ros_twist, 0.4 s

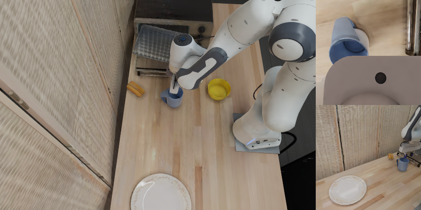R 360 -189 132, 0 0 -100, -17 -98 0, 51. Camera 412 447 1127, 3 -45 -89, -100 -7 0

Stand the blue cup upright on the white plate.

twist: {linear: {x: 0.001, y: -0.001, z: -0.088}, angular: {x: 0.00, y: 0.00, z: 0.00}}
gripper: {position: 0.050}
